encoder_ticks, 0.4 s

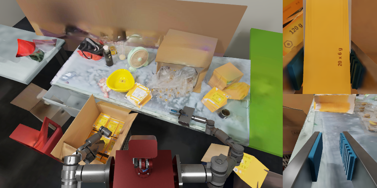R joints 145 -45 1 64 1 40 -121, 506 -226 36, 44 86 -26, 89 -45 0, 21. L joints -110 -83 138 -47 -21 100 119, 219 456 -235, -56 39 -73, -27 75 61, 36. Camera -148 -14 1264, 56 2 -83, 0 -100 -3
3702,1534,2061,2777,2058,2504,673,21,798,1104,3620,1512,1807,3191,3405,36

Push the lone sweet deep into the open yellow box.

3702,1534,2061,2777,2058,2504,673,20,793,1096,3622,1538,1809,3177,3410,32
